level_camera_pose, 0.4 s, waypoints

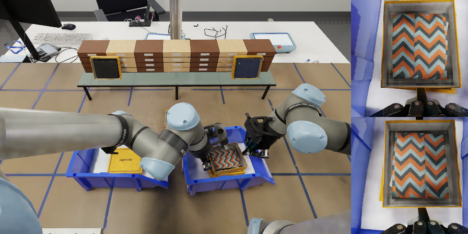R 262 673 361, -33 94 -7, -20 0 98, 0. L 117 674 331, 33 94 7, 20 0 -98, 0. Camera 759, 0 78 62, 100 0 0
R566668340467594493480500598000 L529669333533594507520500402000

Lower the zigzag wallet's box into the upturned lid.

R565662340466594493480500598000 L529662333534594506520500402000
